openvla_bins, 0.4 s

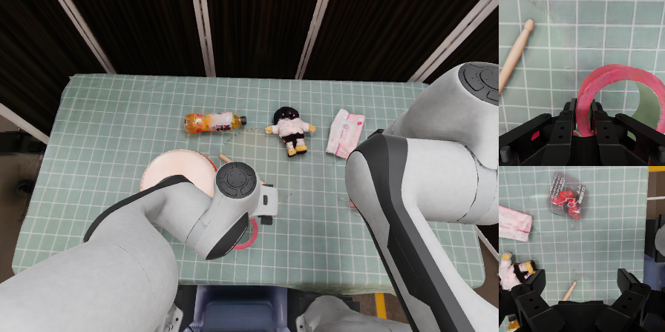R 254 25 597, 0 35 94, -8 93 -35, 85. L -26 134 772, -1 34 94, -5 94 -34, 14. Camera 874, 1 -35 -94

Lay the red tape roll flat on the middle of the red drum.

128 128 128 128 128 128 255 105 89 74 128 128 128 0
